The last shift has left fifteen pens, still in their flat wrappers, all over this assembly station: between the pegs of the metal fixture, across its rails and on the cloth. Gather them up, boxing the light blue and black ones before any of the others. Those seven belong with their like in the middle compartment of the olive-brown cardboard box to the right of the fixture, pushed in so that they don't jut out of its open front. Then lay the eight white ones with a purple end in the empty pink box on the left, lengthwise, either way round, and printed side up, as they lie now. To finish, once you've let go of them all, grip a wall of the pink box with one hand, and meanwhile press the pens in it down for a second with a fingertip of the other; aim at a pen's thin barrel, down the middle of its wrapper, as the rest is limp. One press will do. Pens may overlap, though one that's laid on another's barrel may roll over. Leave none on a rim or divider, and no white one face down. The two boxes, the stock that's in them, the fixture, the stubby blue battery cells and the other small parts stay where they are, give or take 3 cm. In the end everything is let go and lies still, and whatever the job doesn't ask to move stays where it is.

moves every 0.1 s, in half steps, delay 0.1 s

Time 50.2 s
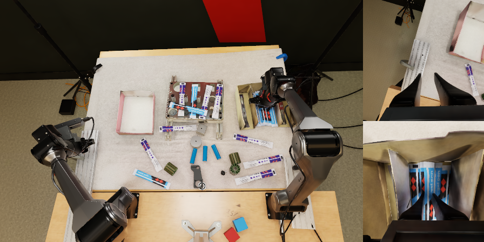C567 R575728360499599514600500505016 L392699308491595530595499532028

hold
hold
hold
R500484497
R499470496
R500428487
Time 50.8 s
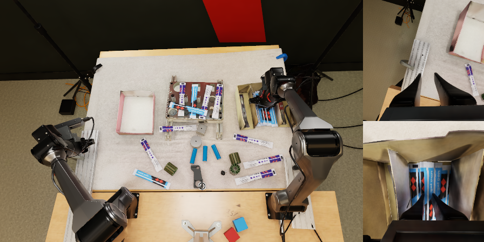C567 R575728359499599513600500505016 L392699308491595530595499532028

R499390483
R483376475503496500500
R466380466503492500500
R428418447500482500500
R397452434500472500500
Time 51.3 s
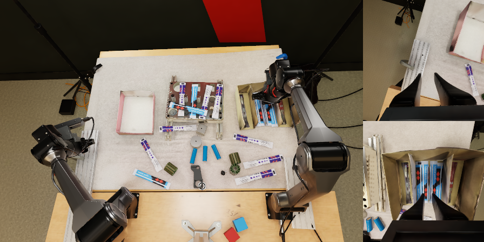C567 R572708354498599513600500508016 L392699308491595530595499532028

R375476425500466500505
R372490418500466500505
R372496418500466500506
R373498419500466500500
R372502422502466499500
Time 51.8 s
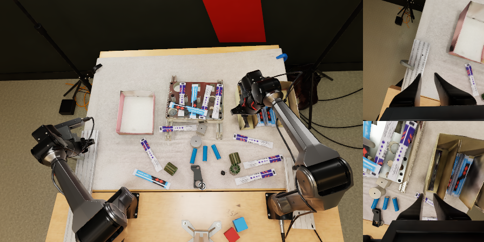C567 R546706338495599511594501533023 L392699308491595530595499532028

R374506424503468500500
R374506424504468499505
R375506425504468499505
R376506427504468499500
R375510428504468499500
